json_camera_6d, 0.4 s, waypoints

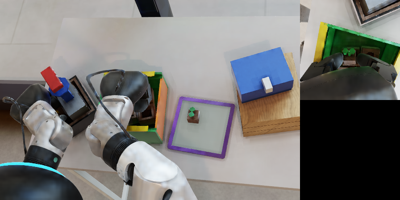R -53 19 912, 4 52 86, -14 -85 52, 25, tips -20 72 128, -21 103 123, -51 43 53. L -200 29 969, 45 26 86, -50 -72 48, 21, tips 19 68 125, 15 91 124, 47 33 51. Camera 854, -23 -41 -88
{"right": {"position": [-0.053, 0.019, 0.912], "rotation": [-0.990, 0.136, -0.038, -0.136, -0.846, 0.516], "gripper": 0.025, "thumb": [-0.020, 0.072, 0.128], "index": [-0.021, 0.103, 0.123], "middle": [-0.051, 0.043, 0.053]}, "left": {"position": [-0.200, 0.029, 0.969], "rotation": [-0.740, 0.647, 0.186, -0.504, -0.715, 0.484], "gripper": 0.021, "thumb": [0.019, 0.068, 0.125], "index": [0.015, 0.091, 0.124], "middle": [0.047, 0.033, 0.051]}}

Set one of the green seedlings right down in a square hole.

{"right": {"position": [-0.055, 0.021, 0.913], "rotation": [-0.988, 0.148, -0.039, -0.146, -0.840, 0.522], "gripper": 0.017, "thumb": [-0.020, 0.074, 0.128], "index": [-0.021, 0.102, 0.123], "middle": [-0.051, 0.043, 0.053]}, "left": {"position": [-0.200, 0.029, 0.969], "rotation": [-0.741, 0.646, 0.184, -0.503, -0.715, 0.485], "gripper": 0.016, "thumb": [0.019, 0.067, 0.125], "index": [0.015, 0.092, 0.124], "middle": [0.047, 0.033, 0.051]}}
